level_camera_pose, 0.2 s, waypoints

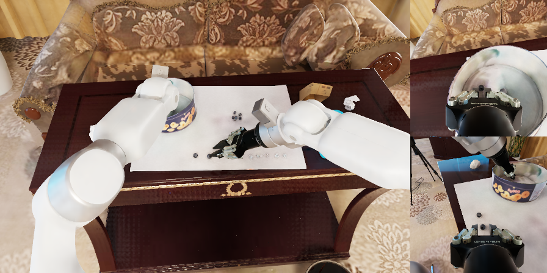R 26 723 572, -69 69 25, 33 -1 94, 26. L -162 739 779, -15 74 66, 98 19 1, 14. Camera 765, 0 75 66, 100 0 0
R507681393431569525533499594026 L459685445485574566598519501014

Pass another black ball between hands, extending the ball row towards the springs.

R507678393429565525530495595032 L460676442486573567599516504000
